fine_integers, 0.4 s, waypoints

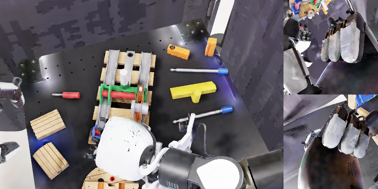R 379 37 71, 0 17 -99, -66 -74 -12, 52, tips 31 109 73, 32 32 80, 25 75 6, 39 75 -6, 52 74 -22. L 456 213 181, 1 -64 -77, 91 -31 27, 58, tips 22 -109 71, 20 -27 74, 23 -72 9, 39 -70 -3, 56 -67 -12. Camera 171 74 698, 47 -14 -87, -29 -96 0
37936,3662,7129,-27912,10565,925,5167,3080,10852,7338,3227,3172,8007,2461,7477,619,3940,7506,-605,5218,7416,-2235,45640,21344,18127,21082,13570,-4843,5761,2184,-10908,7133,2016,-2717,7440,2275,-7219,880,3925,-7050,-317,5580,-6707,-1215

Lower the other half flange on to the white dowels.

33824,5958,5155,-28590,13164,-103,5777,3085,10824,7335,3228,3178,8006,2461,7477,619,3940,7506,-605,5217,7415,-2236,45640,21316,18152,21077,13550,-4845,6301,2190,-10857,7128,2016,-2716,7441,2276,-7220,881,3925,-7050,-317,5580,-6707,-1216
